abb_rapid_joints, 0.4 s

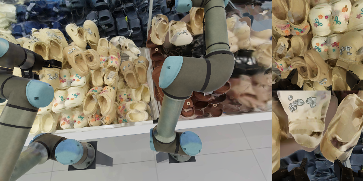R joints 78 -68 59 -112 -90 -14, 782 -329 1372, 51 -9 -86, -2 99 -12, 51. L joints 73 -128 113 -103 -82 -14, 369 369 1343, 48 1 -87, 1 100 1, 88. Camera -106 -26 1891, 50 -3 -87, -6 -100 -1
T_ROB_R: MoveAbsJ [78.2,-67.9,58.8,-112.4,-89.8,-13.8], vmax, fine, tool0;
T_ROB_R: g_MoveTo 51.5;
T_ROB_L: MoveAbsJ [72.6,-127.5,112.7,-103.4,-81.8,-13.8], vmax, fine, tool0;
T_ROB_L: g_MoveTo 87.5;

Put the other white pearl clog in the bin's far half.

T_ROB_R: MoveAbsJ [77.2,-60.0,48.9,-103.9,-93.6,-17.3], vmax, fine, tool0;
T_ROB_R: g_MoveTo 51.4;
T_ROB_L: g_MoveTo 87.6;
